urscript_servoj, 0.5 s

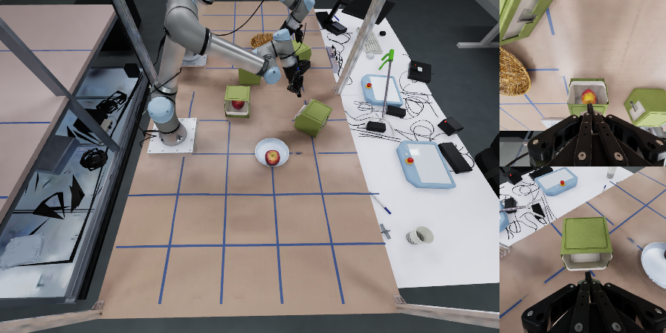R joints 100 -62 93 -142 -113 44, 702 -212 167, 40 -30 -87, -62 -79 -1, 0. L joints -99 -127 -58 -114 87 -6, 575 140 198, -50 2 -86, -3 -100 0, 0. Camera 424 -1133 1005, 0 49 -87, 100 -1 0
servoj([1.7528, -1.0832, 1.6202, -2.4834, -1.9731, 0.7730]) # right
rq_move(254) # right
servoj([-1.7222, -2.2192, -1.0134, -1.9952, 1.5101, -0.1116]) # left
rq_move(255) # left

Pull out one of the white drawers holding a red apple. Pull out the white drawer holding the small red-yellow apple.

servoj([1.7238, -1.0185, 1.6238, -2.5707, -1.9566, 0.7279]) # right
servoj([-1.7296, -2.1768, -1.1881, -1.8640, 1.5105, -0.1109]) # left
